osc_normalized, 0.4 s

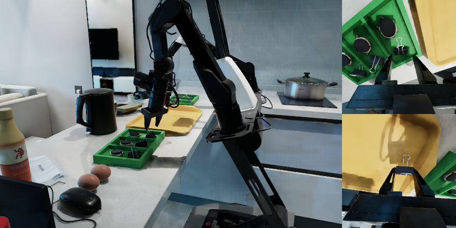R 386 -128 44, -2 -1 -100, 28 -96 0, 40. L 275 298 64, 26 -11 -96, -34 -94 1, 49. Camera -152 1132 389, 37 -89 -28, -92 -38 0

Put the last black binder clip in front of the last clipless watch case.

[-0.028, -0.075, 0.034, 0.009, -0.006, 0.044, 0.42, 0.001, 0.041, 0.060, 0.000, 0.000, 0.000, 0.01]
